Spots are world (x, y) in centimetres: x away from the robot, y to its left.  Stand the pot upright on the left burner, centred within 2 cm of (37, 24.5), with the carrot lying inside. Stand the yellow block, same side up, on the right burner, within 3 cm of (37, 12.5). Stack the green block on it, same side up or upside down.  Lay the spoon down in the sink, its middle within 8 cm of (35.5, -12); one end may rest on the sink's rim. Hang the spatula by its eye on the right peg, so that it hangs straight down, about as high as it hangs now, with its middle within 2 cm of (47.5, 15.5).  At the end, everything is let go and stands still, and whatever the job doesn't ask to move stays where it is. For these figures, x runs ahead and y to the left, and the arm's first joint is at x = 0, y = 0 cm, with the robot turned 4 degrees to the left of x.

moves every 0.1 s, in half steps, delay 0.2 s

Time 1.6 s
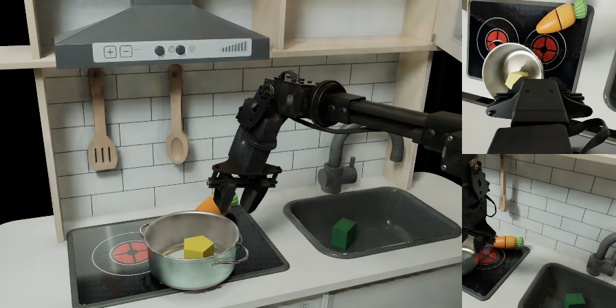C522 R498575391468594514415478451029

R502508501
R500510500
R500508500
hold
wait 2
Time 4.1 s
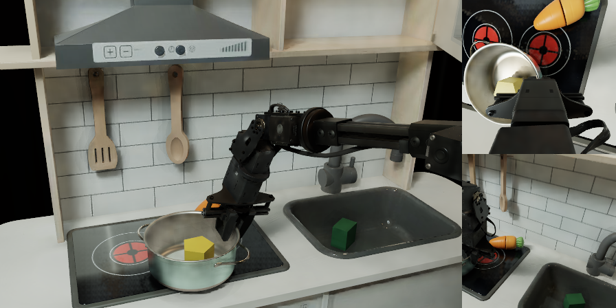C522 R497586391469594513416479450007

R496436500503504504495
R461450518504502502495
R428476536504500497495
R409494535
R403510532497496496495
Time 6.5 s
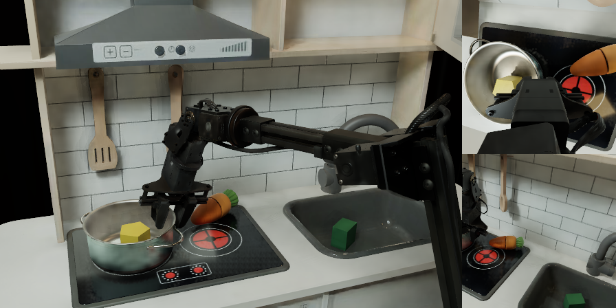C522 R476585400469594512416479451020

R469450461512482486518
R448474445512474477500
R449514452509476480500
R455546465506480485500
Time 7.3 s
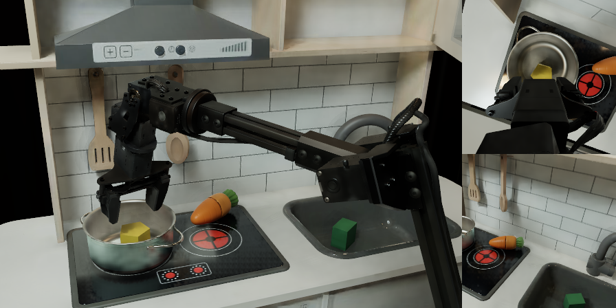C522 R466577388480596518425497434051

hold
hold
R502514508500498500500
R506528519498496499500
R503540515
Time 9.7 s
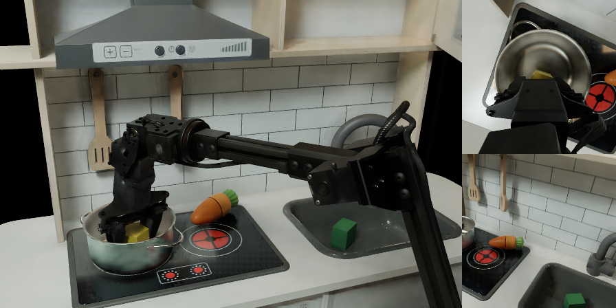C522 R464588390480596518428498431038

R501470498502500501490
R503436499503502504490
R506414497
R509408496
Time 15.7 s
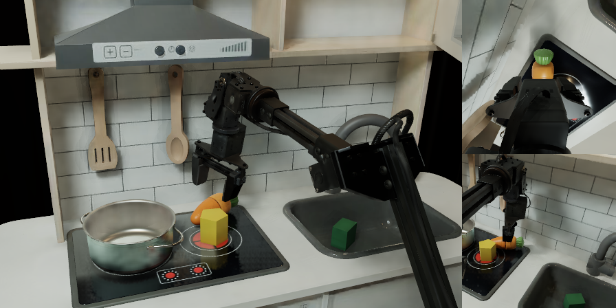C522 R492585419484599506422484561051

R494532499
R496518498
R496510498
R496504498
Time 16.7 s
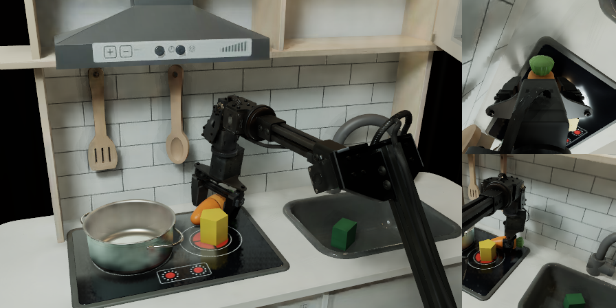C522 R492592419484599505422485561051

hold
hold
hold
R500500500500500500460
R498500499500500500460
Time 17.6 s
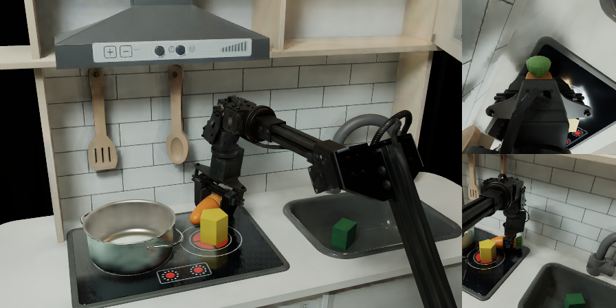C522 R492592419484599505422484561037

R503466499502500501490
R503430495505498503490
R515426497520504518490
R528430499536508531490
R521430486544506537490
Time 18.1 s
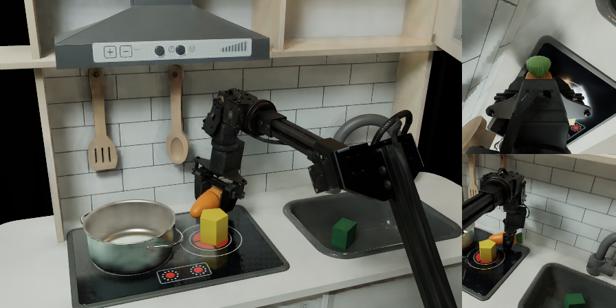C522 R492588419483598507422482560037

R511434476547504539490
R479442455538500530490
R449444434528496520490
R424468430500496491490
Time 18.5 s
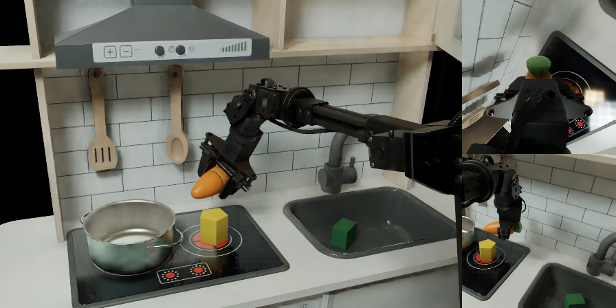C522 R493578415461585534432448551037

R397488422473492465490
R392502430464490458490
R397522438462494457490
R424550456472494464490
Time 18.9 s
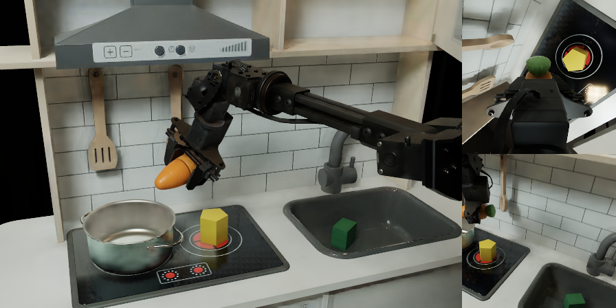C522 R479570402466589530429455554037

R444574470480494473490
R474578486491498484490
R490572497500498496490
R500550500
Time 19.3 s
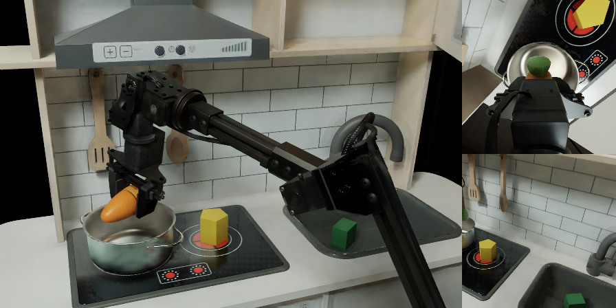C522 R466579394486599509419483557037

R503524499
R502504501
hold
R500492500
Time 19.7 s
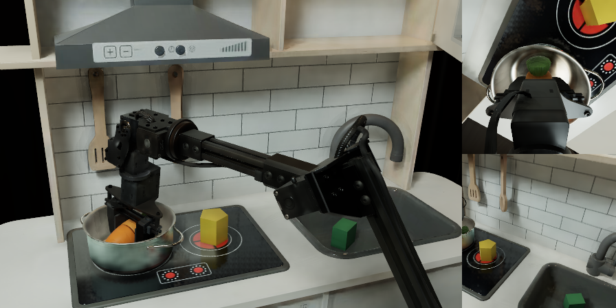C522 R465590394488599508419486557037

R502492501
R502494501
R500494500
hold
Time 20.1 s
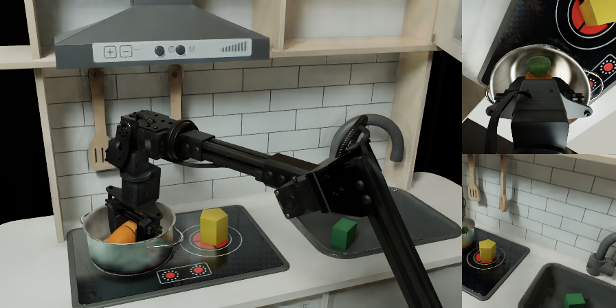C522 R465590394488599508419485557037

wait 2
R500500500500500500514
R500500500500500500510
R500500500500500500507
hold
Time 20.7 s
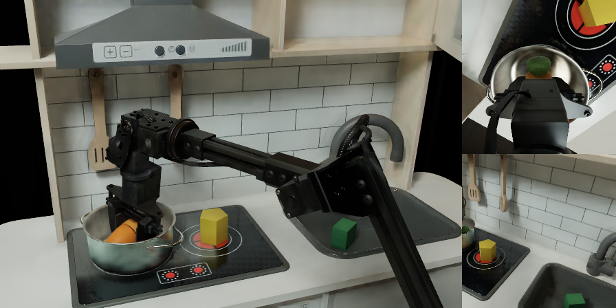C522 R465590394488599509419485557046

hold
hold
R501476498
R503452499
R501442498498498499500
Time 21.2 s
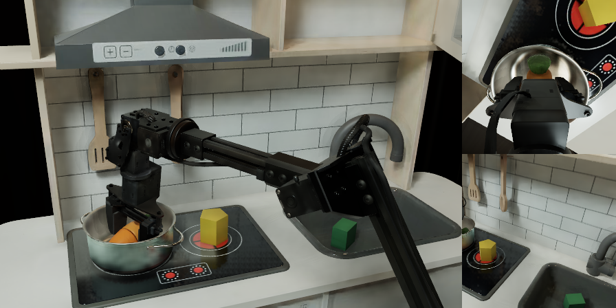C522 R465589394488599509419485557046

R501442498497494496500
R536458517499500497506
R570480538501506498506
R602492542502506496500
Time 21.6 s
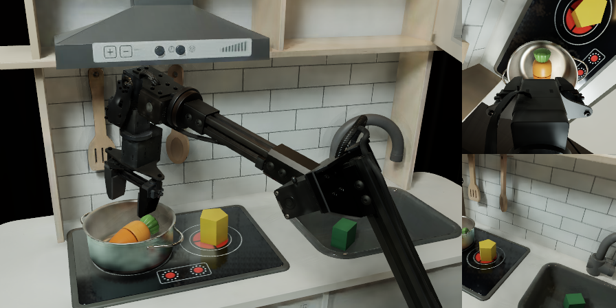C522 R466575393487599510418483555048

R623496546503506495500
R632498546503508495500
R627504543503506495500
R627512543503506495500
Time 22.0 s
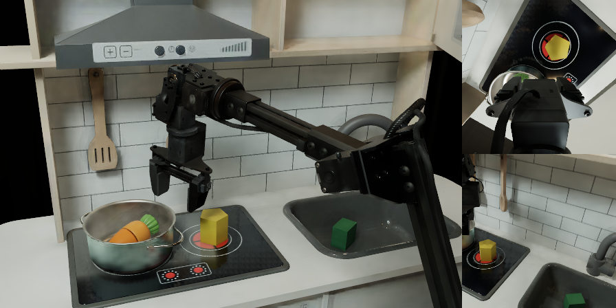C522 R487577400492599509417489555051

R626518545501506494500
R624522549502506492500
R622526552502506492500
R619542553498506492500
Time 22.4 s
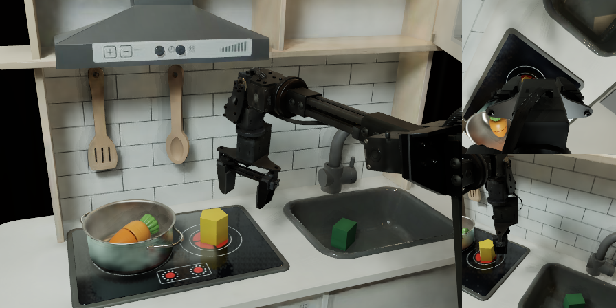C522 R509580409497599511417491555051

R619554553494506490500
R617548557498506492500
R615540560501508494500
R592538548501508494500
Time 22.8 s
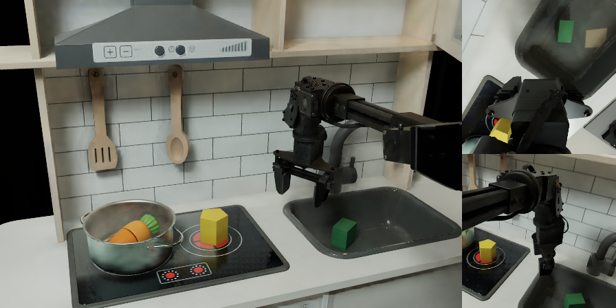C522 R531586419502599513417494555051

R570542535500506496500
R538542514496502498500
R514544499494500499500
R509528496
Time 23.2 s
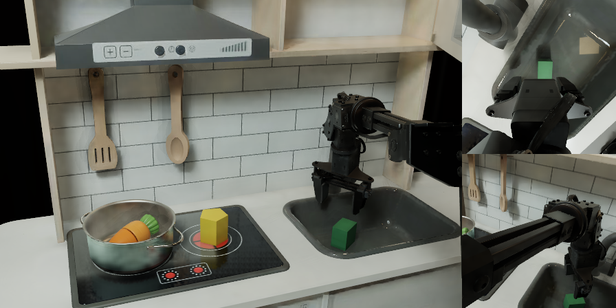C522 R544593426505599515418496557051

R506516497
R504508500
R506508501
R506508501
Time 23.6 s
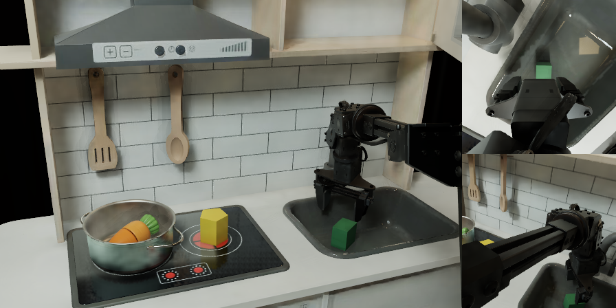C522 R544595426505599514418496557051

R507510499
R504508500
R502504501
hold
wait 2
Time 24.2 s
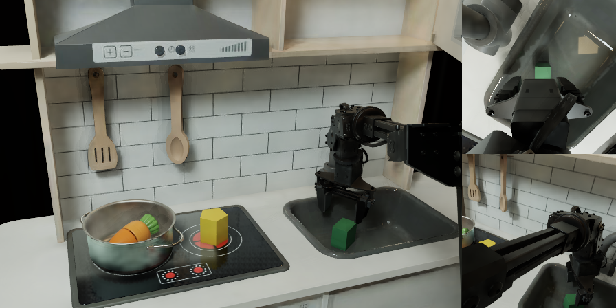C522 R545596426506599513418497557051

R504512500
R506528501
R504538500498502499500
R503546499498504499500
R500538500
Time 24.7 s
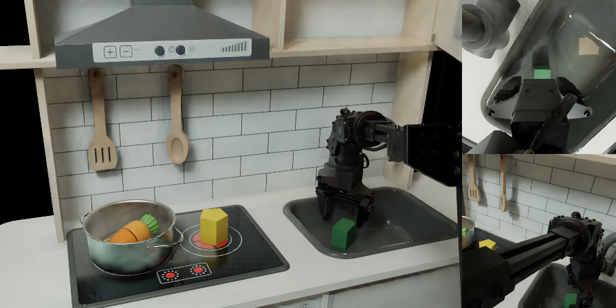C522 R545599427506599514418497557051

R498526499
R498514499
R498504499
hold
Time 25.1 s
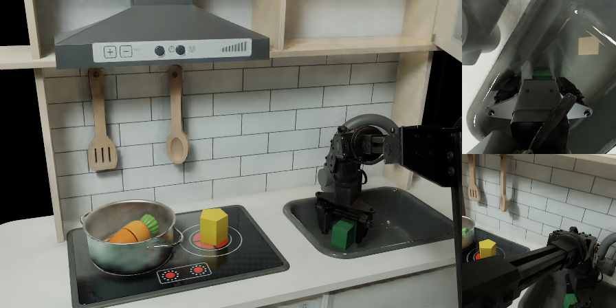C522 R546606427506599513418497557051

hold
hold
R497500501500500500460
R499500502499500502460
R500500500499500502464
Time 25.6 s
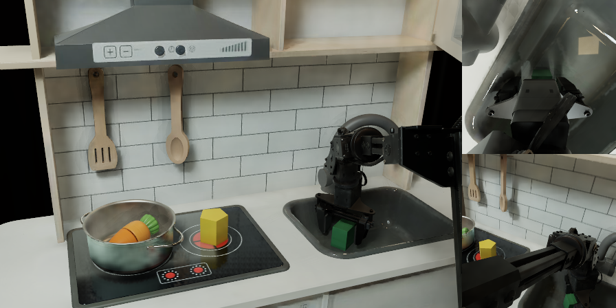C522 R546606427506599513418498557044

R498500499500500500475
R498500499500500500475
R500500500499500502475
R502466501503498499490
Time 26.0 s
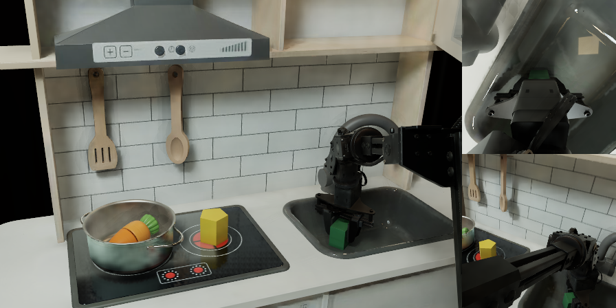C522 R546606427506599513418498557026

R504434502504496497490
R480408498505494503490
R457394495507490508490
R432418475502470505490
R415450456499454502490
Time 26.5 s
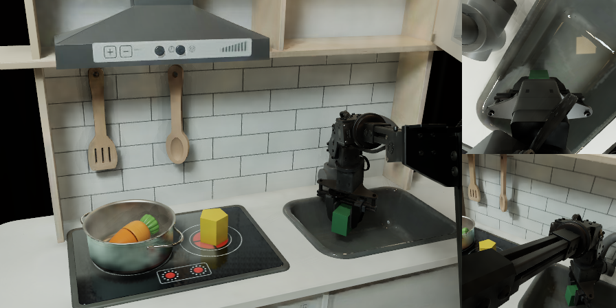C522 R546597426507599512418499557026

R388458446501442503490
R378452441501436503490
R375444446504434505490
R370438450508434507490
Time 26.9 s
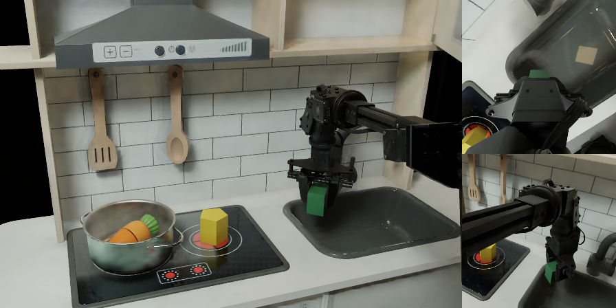C522 R527586418502599514403499523026

R375450450505436503490
R376464447500436500490
R396474453497446501490
R414478461499456502490
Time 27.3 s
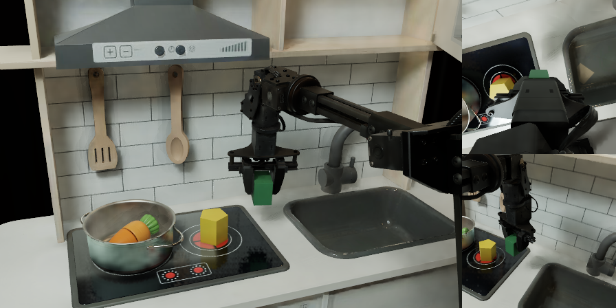C522 R504576409495599516402498478026

R447510476497474501490
R473536487499488502490
R488540493499494502490
R494530494
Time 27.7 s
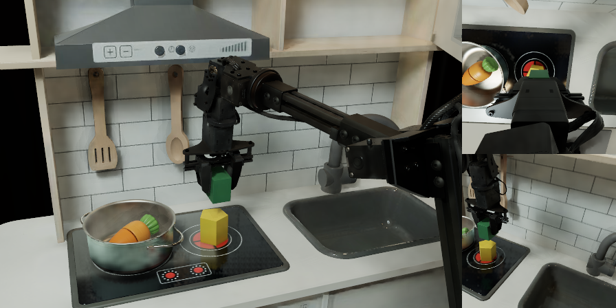C522 R492577404492599514409498460026

R496510495
R494500494
R494496494
R496496495
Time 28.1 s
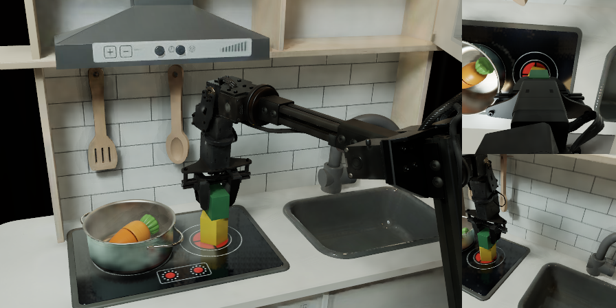C522 R492581404493599513409499459026

R496498495
R494496494
R495498497
hold
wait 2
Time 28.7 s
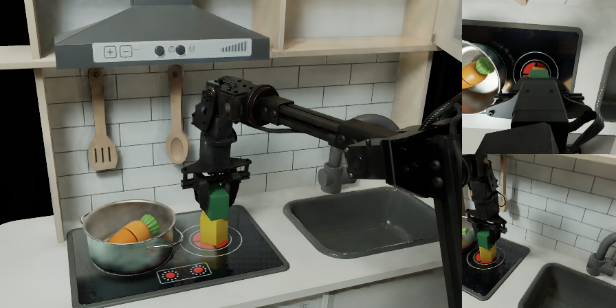C522 R492581404492599513409498459026

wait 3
R502498501500498500526
R500500500500500500526
R502500501500502500521
hold
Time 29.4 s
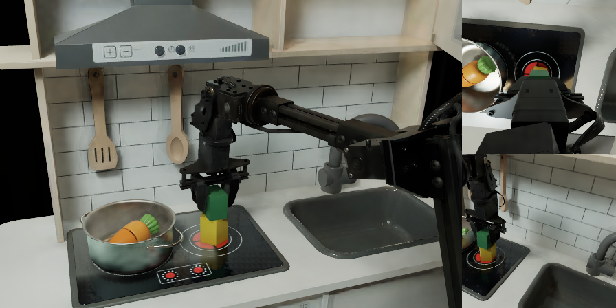C522 R491581404492599512409498458038

hold
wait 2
R503480499
R503456499500502500500
R500438504519506506496
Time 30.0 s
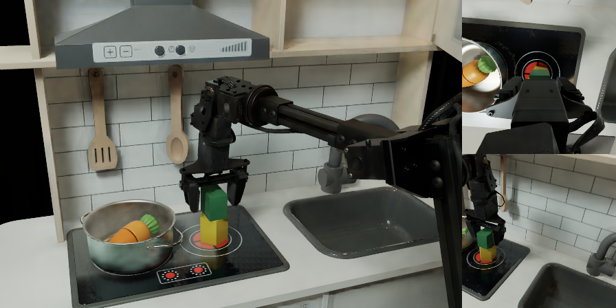C522 R491581404492599513409498458050

R499428511539510512500
R494434511550508516500
R489444512558506520500
R485454510558506520500
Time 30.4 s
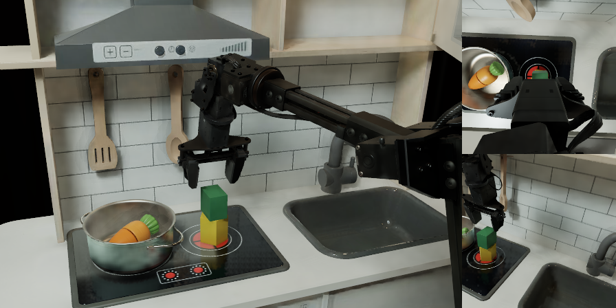C522 R490569406485593533407498462047

R484454509556506519500
R483454511556504519500
R480456512556504519500
R473466520555504516500
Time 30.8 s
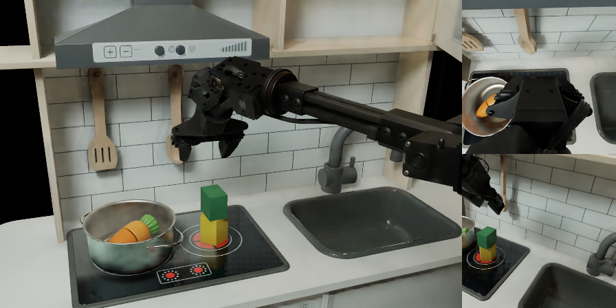C522 R487560409477569568405499468047

R461478526552502512500
R470476552541506508500
R480470578532508508500
R482488572516504504500
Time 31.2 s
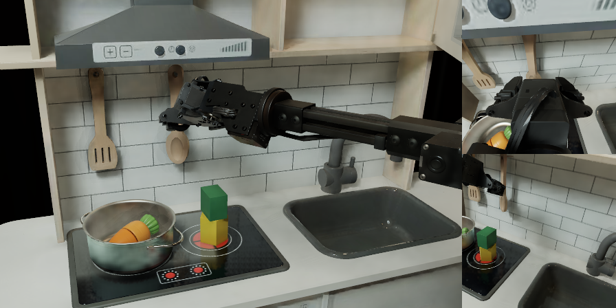C522 R483553414474539588404498473047

R482504550
R494512536499502497500
R496516525497500496500
R501510514
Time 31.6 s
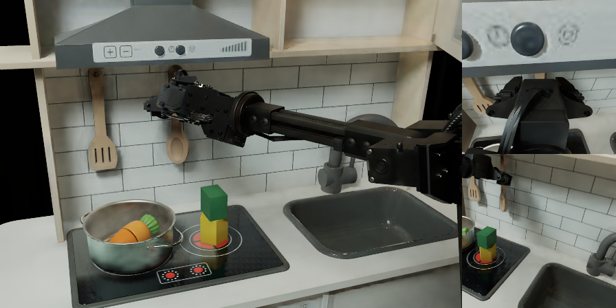C522 R476550424473529592404499472047

R504504509
R503500506
R505498507
R505498507
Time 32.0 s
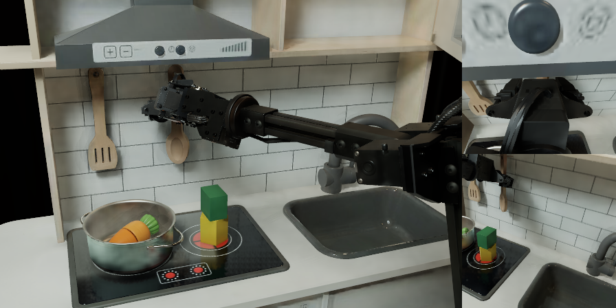C522 R476552425473530592404500472047

R504500505
hold
hold
hold
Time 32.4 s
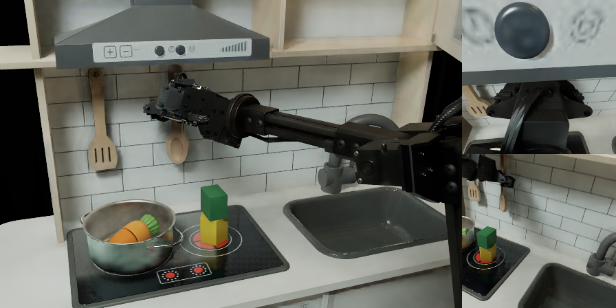C522 R476552426474530592404500472047

R500498500500500500460
R500500500500500500460
R502500501499500502468
R498502499500500500484
R496500498500500500484
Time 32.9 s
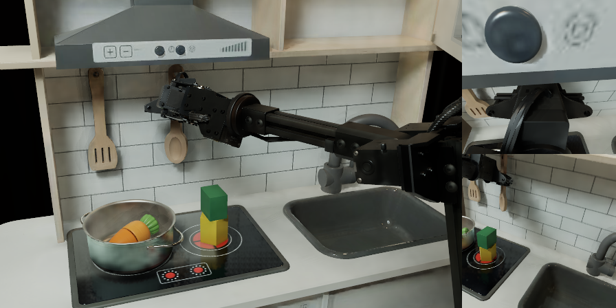C522 R477552426474530592404500473017

R500498500500500500484
R503498474
R504492450501500498490
R532502458495504497490
R562510479489510499490
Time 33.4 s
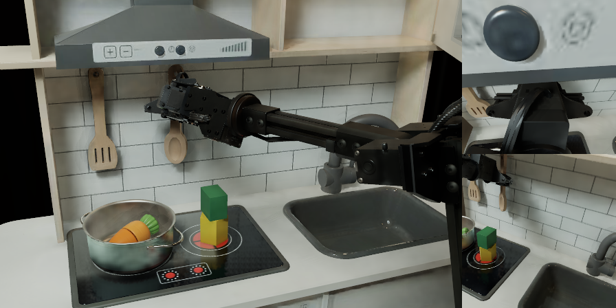C522 R477552425473530592404499472017

R588514497479512505490
R601526507467510510490
R628536519457520508490
R639542516451526506490
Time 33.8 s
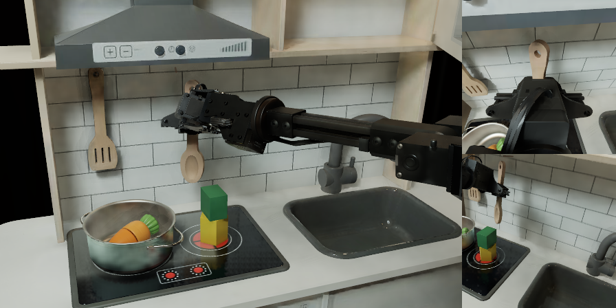C522 R486557419476542587403497475017

R629542518447526505490
R621544520444524506490
R611544514443524505490
R604548509442524503490
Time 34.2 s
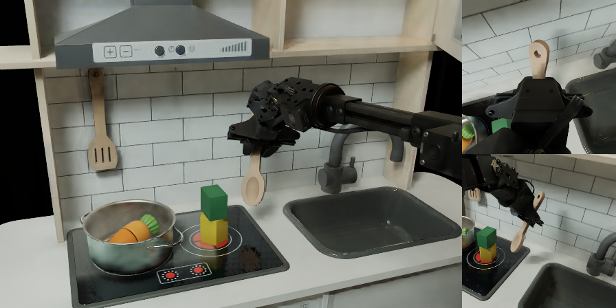C522 R510567423484571569401487490017

R597550505442522503490
R593550500439522503490
R591550499439522503490
R589552500440520502490
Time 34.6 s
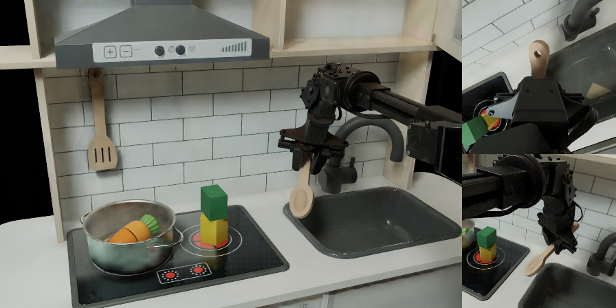C522 R531576423490595531402486512017

R589556500440520502490
R587560499439520503490
R564584498455516503490
R545608501471512503490
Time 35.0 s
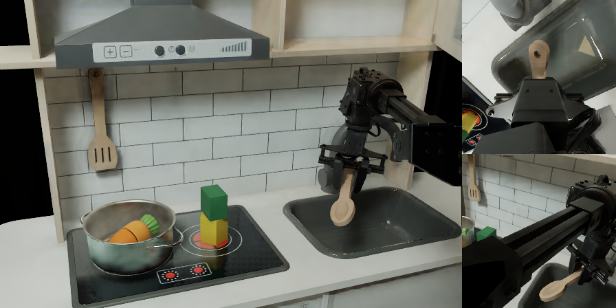C522 R548586423491599491404494529017

R520596497486506501490
R505582496495502502490
R499550497
R500530500500500500490
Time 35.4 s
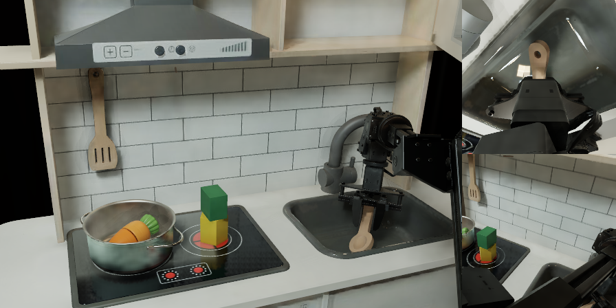C522 R554604423490597479406498534017

R500516500
R499506497
hold
hold
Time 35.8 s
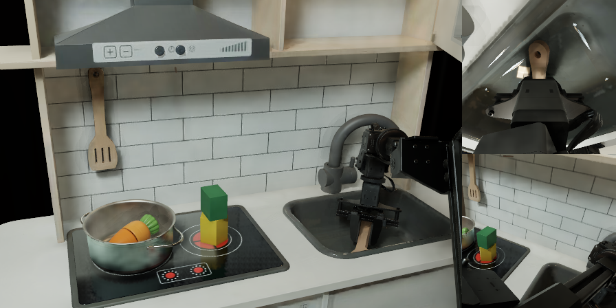C522 R553608424490597480406498534017

hold
R499500497499500502518
R501500498499500502518
R501502498500500500514
hold
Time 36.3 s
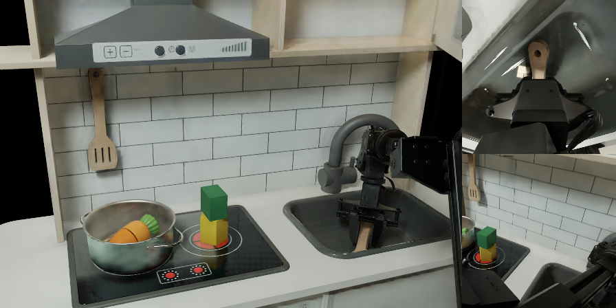C522 R553608423490597479406498534032

hold
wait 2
R501464503
R502430505504500500500
R482408504510498499500
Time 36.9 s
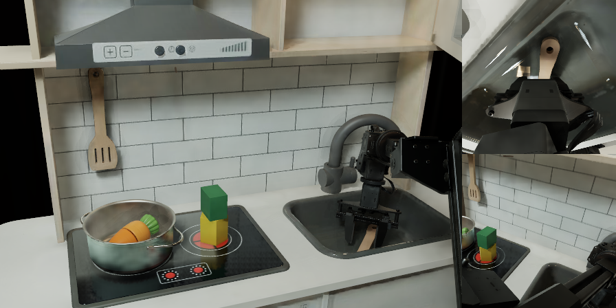C522 R553608423490597479406498534034

R464396499510496499500
R430410494528490499513
R402434488546486500513
R380436478556480498507
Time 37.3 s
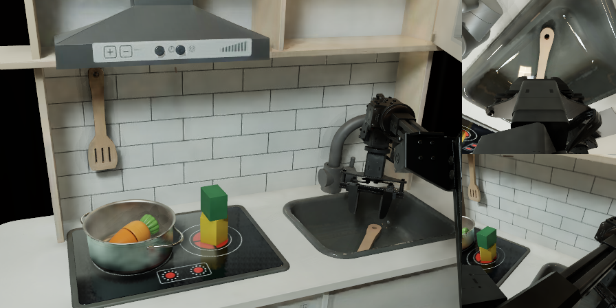C522 R551591423490599487406495534039

R376432476558476497500
R375428475560476498500
R373432474560476498500
R370436471557474499500
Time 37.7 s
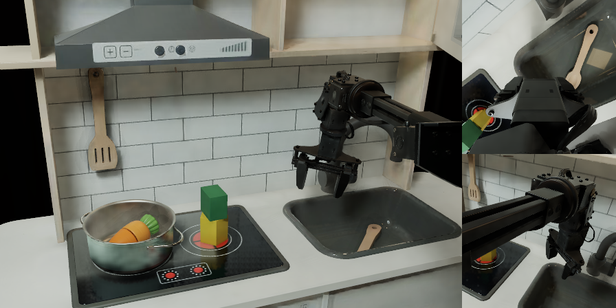C522 R527580421489596525403485519046

R369436470556474501500
R369438470556476501500
R367436469559474500500
R362440469557474499500
